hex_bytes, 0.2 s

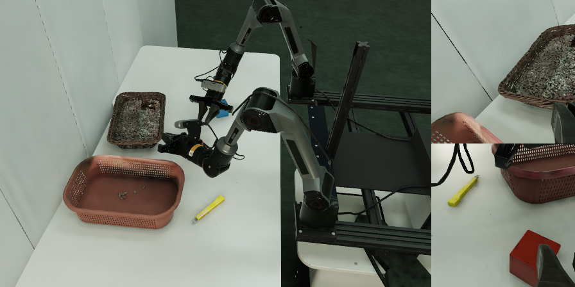R -36 850 1020, -38 40 -84, -91 1 41, 21. L -149 809 889, -71 17 69, 69 40 61, 4. Camera 968, 1 69 73, 100 -1 0

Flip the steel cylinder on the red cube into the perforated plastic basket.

800800800800800800C5B7DD6BF8117B58588B7FFF
